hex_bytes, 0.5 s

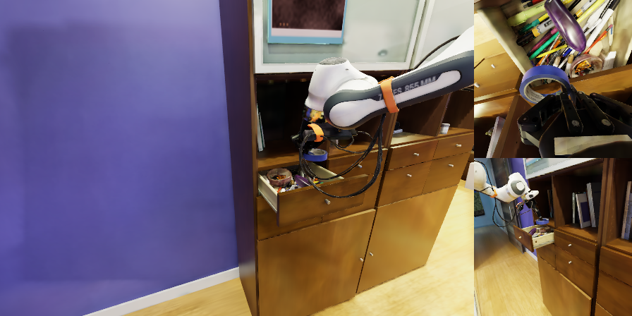R 260 237 686, -1 89 45, -100 -1 0, 13. Camera 281, -2 34 94, 100 6 0

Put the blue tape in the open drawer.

8D47D49B884582D887FFE
